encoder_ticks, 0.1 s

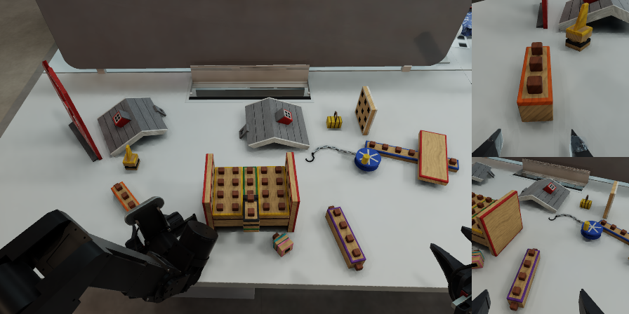R joints -40 39 35 -35 -62 -36, 239 -302 213, 84 44 -31, 46 -89 -1, 60. L joints -37 113 41 22 -68 -46, 371 227 37, 75 60 -29, 62 -78 -2, 47. Camera -1 -1 701, 64 4 -77, 2 -100 -3
1589,2495,2441,1654,1347,1638,60,1632,3336,2520,2299,1273,1519,47

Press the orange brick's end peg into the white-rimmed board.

1589,2495,2441,1654,1347,1638,60,1635,3356,2519,2335,1251,1521,47
